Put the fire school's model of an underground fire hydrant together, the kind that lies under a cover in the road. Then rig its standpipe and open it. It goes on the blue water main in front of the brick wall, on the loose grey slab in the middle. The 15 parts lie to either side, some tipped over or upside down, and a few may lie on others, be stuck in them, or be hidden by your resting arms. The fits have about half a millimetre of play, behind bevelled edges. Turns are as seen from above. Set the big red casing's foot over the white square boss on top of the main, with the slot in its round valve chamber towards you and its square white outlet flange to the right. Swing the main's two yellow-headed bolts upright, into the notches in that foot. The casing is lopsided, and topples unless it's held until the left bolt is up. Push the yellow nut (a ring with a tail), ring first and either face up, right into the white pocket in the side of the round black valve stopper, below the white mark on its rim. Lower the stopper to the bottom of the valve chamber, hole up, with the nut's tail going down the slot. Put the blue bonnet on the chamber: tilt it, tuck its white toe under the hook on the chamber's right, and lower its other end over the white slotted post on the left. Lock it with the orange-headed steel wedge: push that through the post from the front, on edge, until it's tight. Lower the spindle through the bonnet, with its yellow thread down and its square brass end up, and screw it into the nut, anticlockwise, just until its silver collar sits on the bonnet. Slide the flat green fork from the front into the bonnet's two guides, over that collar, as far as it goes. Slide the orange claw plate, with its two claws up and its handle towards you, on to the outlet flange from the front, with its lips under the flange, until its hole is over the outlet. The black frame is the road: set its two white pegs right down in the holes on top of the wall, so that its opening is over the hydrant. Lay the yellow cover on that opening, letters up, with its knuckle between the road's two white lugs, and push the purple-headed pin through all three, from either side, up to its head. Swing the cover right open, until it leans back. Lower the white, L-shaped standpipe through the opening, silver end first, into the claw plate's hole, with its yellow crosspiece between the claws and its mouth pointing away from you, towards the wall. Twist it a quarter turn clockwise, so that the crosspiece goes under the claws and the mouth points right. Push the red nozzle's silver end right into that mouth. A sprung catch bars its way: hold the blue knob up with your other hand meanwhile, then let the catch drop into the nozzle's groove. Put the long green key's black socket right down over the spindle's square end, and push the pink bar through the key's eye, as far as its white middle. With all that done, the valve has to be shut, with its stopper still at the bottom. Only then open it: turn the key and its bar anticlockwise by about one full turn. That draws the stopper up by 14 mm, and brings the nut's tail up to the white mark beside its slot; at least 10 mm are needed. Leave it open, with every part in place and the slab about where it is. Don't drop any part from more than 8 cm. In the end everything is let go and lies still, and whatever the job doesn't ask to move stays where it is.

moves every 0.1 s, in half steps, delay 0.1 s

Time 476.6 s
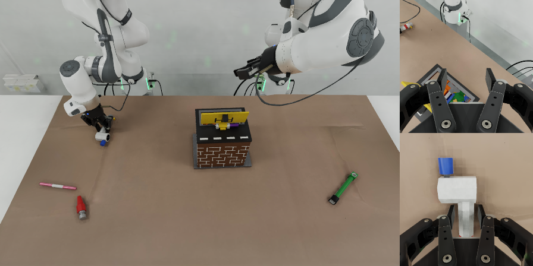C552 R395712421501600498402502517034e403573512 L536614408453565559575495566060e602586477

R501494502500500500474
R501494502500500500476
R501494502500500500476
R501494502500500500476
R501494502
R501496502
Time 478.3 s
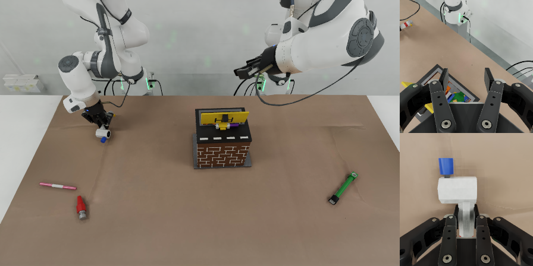C552 R397705422503600500401502516025e401573518 L536614408452565559575495566056e602586477

R591356502515472478490
R628374503521456463490
R655394500527444450490
R667414495528436439490
R669426491529432431490
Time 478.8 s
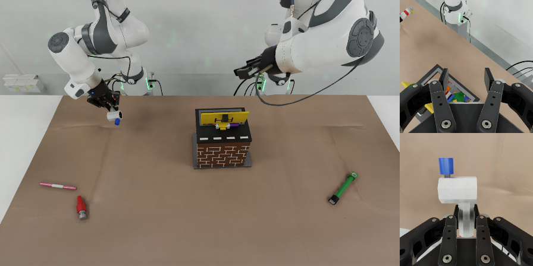C552 R417680426520597514402521495025e396575528 L536614408452565559575495566056e602586477

R664438485526430423490
R661444477522432419490
R660452473517436415490
R660454470512442412490
R664458469506448408490
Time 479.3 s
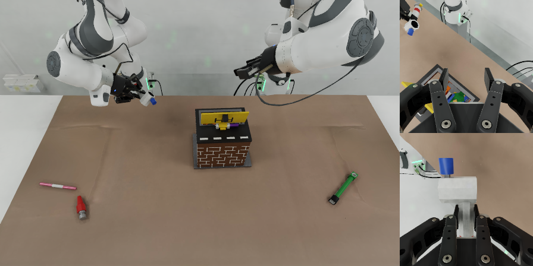C552 R449664432554571544438570464025e401574512 L536614408452565559575495566056e602586477

R666458471501454405490
R670460470497464403490
R673460473496470401490
R677460475494480405490 L490514513
R679462478495486410490 L480526526
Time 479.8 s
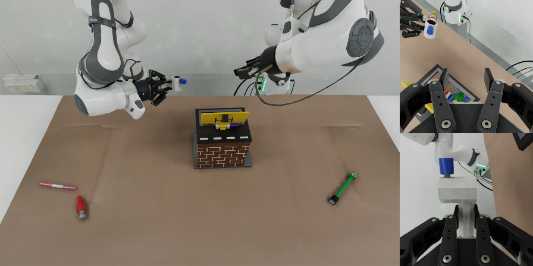C552 R481651433572528563504590456025e418577493 L536614408452565559575495566056e602585477

R665466479496492424490 L467546542
R649470479496496437490 L457560555
R624478476496500457490 L459562561
R603482475496504470490 L466562560
R581486474498504484490 L478556553494502499500
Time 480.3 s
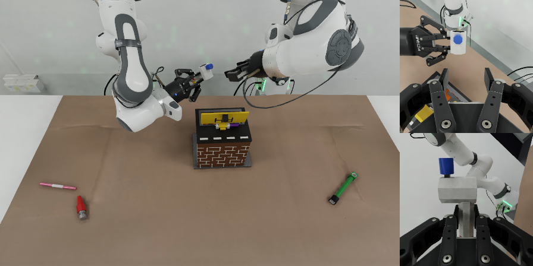C552 R509642435573497568544579457025e430583483 L529621414451562561574493566056e602583481

R571490474498506491490 L488552546493502498500
R552502472499506496490 L499540531490504497500
R540512471500506497490 L506530521490504497500
R530518471502506499490 L511524511488504497500
R526520469503508500490 L511522507488504497500
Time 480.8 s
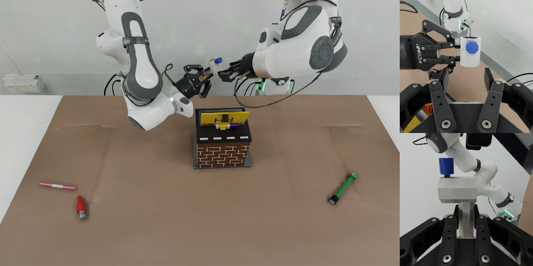C552 R516638436572494569549575456025e432584483 L525625420450561562574492567056e603581487

R526522469503508500490 L511522504488506497500
R526522469503508500490 L509522505488506497500
R523520474 L507516505490506497500
R516516482 L504510505494504499500
R510510490 L502504503
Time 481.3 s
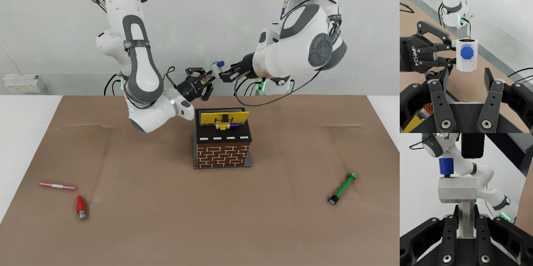C552 R519639433574493567548575455025e433585482 L526627420452564560575494566056e603580488

R503502495
R499496498
R496492501
R495492504
R495494504
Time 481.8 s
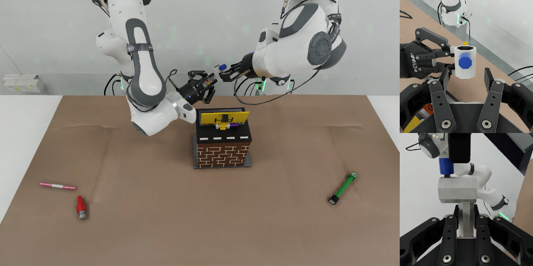C552 R520641431574493567547576455025e435586480 L526628421452565560575495566056e603580489

R495494504
R495494504
R495494504
R495494504
R495496504
R497498505
R497500505
R497502505
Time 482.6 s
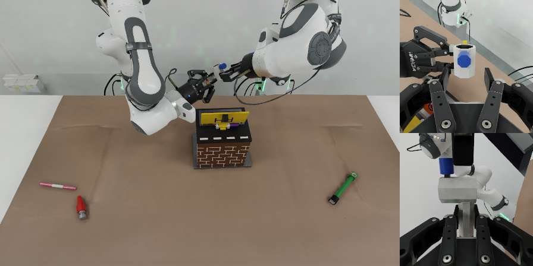C552 R520640431574493566547576455025e434586481 L526628421452565560575495566056e603580489

R497504505
R497502505
R498502504
hold
hold
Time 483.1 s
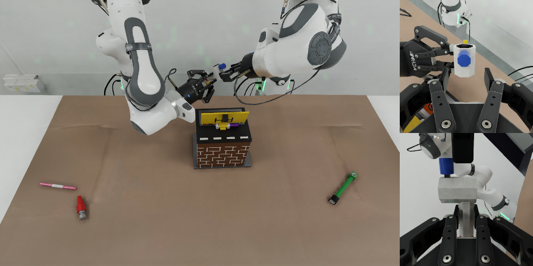C552 R520640432575493566547576455025e434585481 L526628421452565560575495566056e603580489

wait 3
L494508502
L487516510
L482526516
L478532520
L477532523
L480528526
L483522526
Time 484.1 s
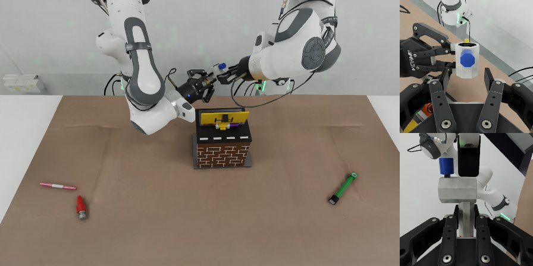C552 R520640432575493566547576455025e434585481 L524631422453564560575494566056e603580489

L485518527
L485516527
L487514528
L490510526
L496504524
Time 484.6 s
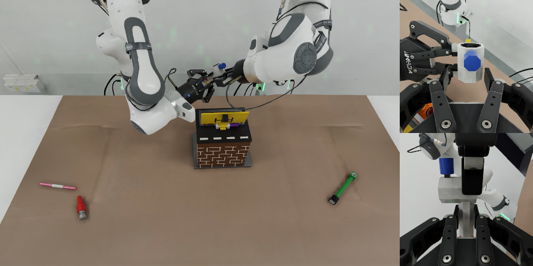C552 R520640432575493566547576455025e434585481 L522635424453564561575493565056e602580489

L499500521
L499498521
L499498518
L499498518
L499498518500500503460
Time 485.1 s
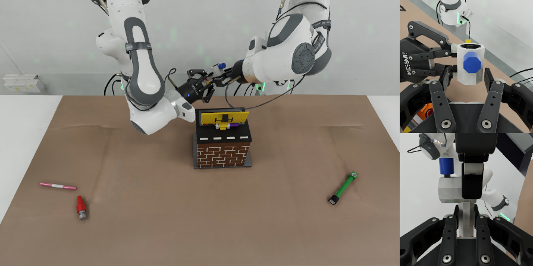C552 R520640432575493566547576455025e434585481 L522635424453564561575494565056e603579490

L498498514500500503460
L499500508500500500460
L498500501500500500462
L497500500500500500463
L497500500500500500463
